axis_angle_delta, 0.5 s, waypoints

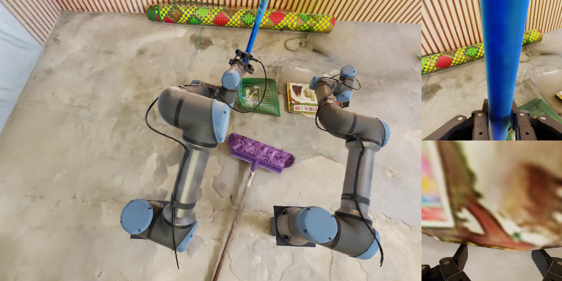R 795 -796 8, 0 -40 -92, 100 1 0, 88. L 808 -99 317, 82 -31 -48, -40 -91 -9, 29. Camera -43 51 1183, 40 2 -92, 4 -100 0

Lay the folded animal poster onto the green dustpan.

right position: 0.0 0.2 -0.2; rotation: 0.82 0.26 0.51 0.2
left position: 0.0 0.0 0.0; rotation: 0.18 0.89 -0.41 0.4; gripper: 0.0
